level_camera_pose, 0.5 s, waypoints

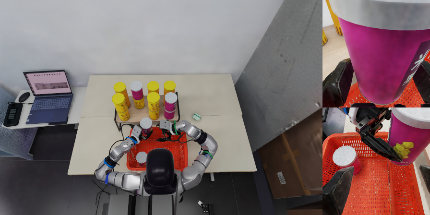R -13 950 389, -81 59 1, 2 1 100, 80. L -76 980 434, 62 24 75, 77 0 -64, 66. Camera 1174, 1 86 51, 100 -1 0
R497737347419559501502501600080 L481745358562524575577500436066

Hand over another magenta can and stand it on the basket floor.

R499732353419558503504500600081 L484745357568524570572500430054
